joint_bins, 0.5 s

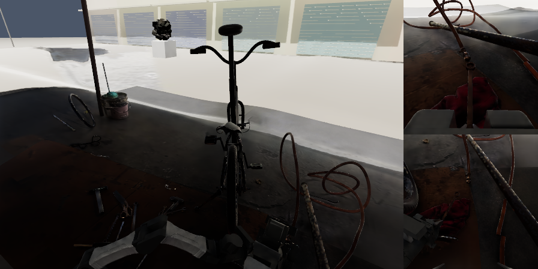R joints -1 72 70 -42 1 0, 329 -314 294, 72 -3 -70, -4 -100 1, 73. L joints -53 153 117 11 -22 -11, 458 -206 81, 81 -44 -39, -47 -88 3, 7. Camera -185 -366 1010, 75 49 -45, 55 -84 0

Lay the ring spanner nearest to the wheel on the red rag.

128 128 128 128 128 128 253 128 128 127 128 127 129 0
